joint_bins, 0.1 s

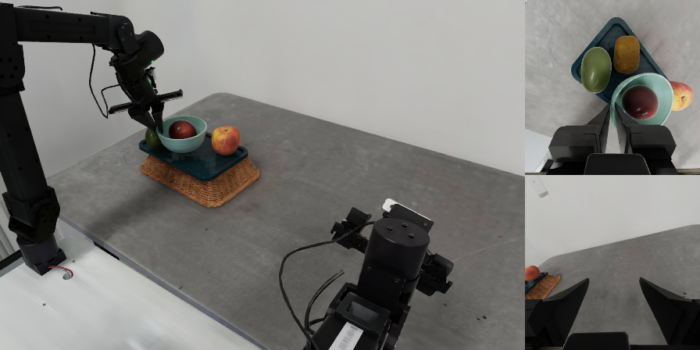R joints -2 29 9 6 -12 14, 277 -283 160, 95 15 -28, 7 -96 -27, 85. L joints 4 93 80 -62 8 -34, 347 312 147, 22 -9 -97, 59 -79 20, 5. Camera -199 -345 585, 68 45 -58, 54 -84 -1

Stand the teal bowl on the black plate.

127 127 128 128 126 128 255 128 128 125 132 128 128 0
